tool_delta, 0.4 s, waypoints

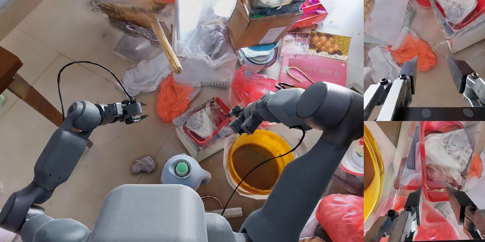R 202 1119 451, -31 92 24, -70 -39 59, 36. L -143 1087 478, 58 72 39, 21 32 -92, 41. Camera 1431, 0 93 37, 100 0 0

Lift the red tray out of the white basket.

R501484602499499499499 L500500500500500500499
